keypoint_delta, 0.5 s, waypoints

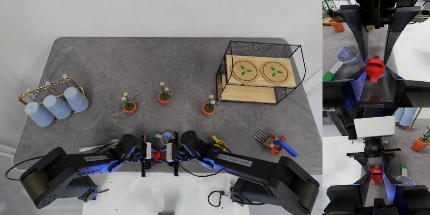R -8 823 152, -81 58 3, 6 3 100, 31. L -18 863 152, 83 56 4, 4 1 -100, 44. Camera 887, -1 91 41, 100 1 0

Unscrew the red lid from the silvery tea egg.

R497499523509500487497498425 L500500501497499546501501457
